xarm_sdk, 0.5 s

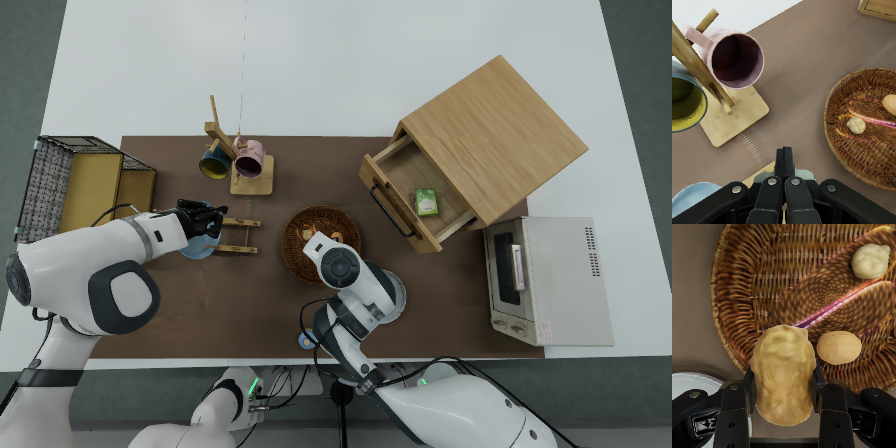R 470 10 120, 3 2 -100, 99 10 4, 41. L 601 304 277, 45 -35 -82, -61 -79 0, 0. Camera 465 13 868, 16 -1 -99, -1 -100 1
right.set_servo_cartesian([470.3, 9.6, 119.7, 177.9, -0.9, 95.9])
right.set_gripper_position(400)
left.set_servo_cartesian([600.9, 304.2, 276.7, 179.9, -34.9, -37.4])
left.set_gripper_position(4)

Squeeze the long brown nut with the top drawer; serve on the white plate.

right.set_servo_cartesian([461.1, -20.3, 201.7, 177.4, -2.1, 50.6])
right.set_gripper_position(16)
left.set_servo_cartesian([600.9, 304.1, 276.9, 179.9, -34.9, -37.5])
left.set_gripper_position(0)
